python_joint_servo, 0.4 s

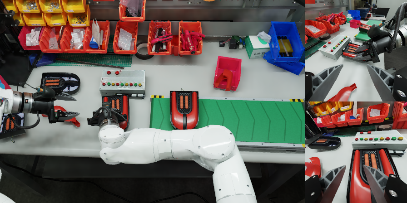R joints -1 -93 -14 -80 124 -9 -62, 564 202 57, 81 25 -53, 19 -97 -17, 44. L joints -27 -39 57 -47 -91 -12 -82, 535 302 137, 24 -77 -59, -96 -29 -1, 59. Camera -9 -12 965, 56 2 -83, -2 -100 -4
right.servo_j([-0.021, -1.615, -0.239, -1.401, 2.158, -0.153, -1.089])
right.gripper.move(0.044)
left.servo_j([-0.471, -0.673, 1.002, -0.816, -1.593, -0.203, -1.428])
left.gripper.move(0.059)

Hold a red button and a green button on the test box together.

right.servo_j([0.051, -1.576, -0.183, -1.501, 2.205, -0.128, -1.166])
right.gripper.move(0.045)
left.gripper.move(0.060)
